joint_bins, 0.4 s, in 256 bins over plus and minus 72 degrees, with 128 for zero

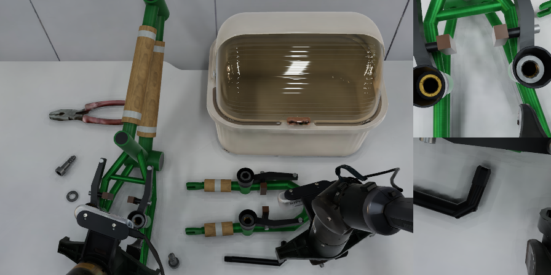R joints 33 108 -50 -7 35 22, 250 -156 49, 0 0 -100, 28 -96 0, 12. L joints -43 89 -13 -42 -30 22, 251 174 108, 68 -17 -71, -30 -95 -5, 31. Camera -13 -8 852, 54 6 -84, 3 -100 -5

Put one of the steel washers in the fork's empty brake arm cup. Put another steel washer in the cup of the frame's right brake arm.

128 128 128 128 128 128 0 128 128 128 128 128 128 78
